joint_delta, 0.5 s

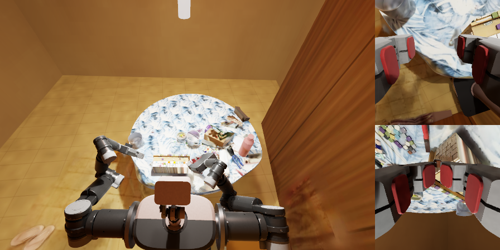R joints -68 122 -154 116 -13 -124 16, 440 -65 143, 45 33 -83, -65 76 -5, 13. L joints -140 -91 120 -121 -31 139 -35, 466 323 186, 35 -12 -93, -35 -94 -1, 79. Camera -126 -46 1246, 63 1 -77, 2 -100 0

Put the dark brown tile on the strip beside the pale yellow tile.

R536504468310561760490499 L500500500500500500500499
